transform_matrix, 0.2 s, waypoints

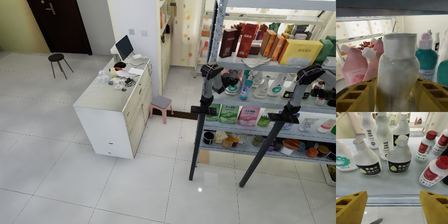R 136 -531 181, 86 0 -51, 0 -100 0, 73. L 266 72 186, 80 -59 3, -59 -80 -9, 46. Camera -1119 448 1031, 72 10 -69, 14 -99 0
right matrix: 0.507 0.002 0.862 0.136 -0.001 -1.000 0.003 -0.531 0.862 -0.002 -0.507 0.181; gripper: 0.073
left matrix: -0.079 -0.590 0.804 0.266 -0.051 -0.803 -0.594 0.072 0.996 -0.088 0.034 0.186; gripper: 0.046

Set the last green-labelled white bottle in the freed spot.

right matrix: 0.508 0.002 0.862 0.136 -0.001 -1.000 0.004 -0.531 0.862 -0.003 -0.508 0.180; gripper: 0.074
left matrix: -0.067 -0.556 0.828 0.257 -0.106 -0.821 -0.560 0.078 0.992 -0.125 -0.004 0.174; gripper: 0.029
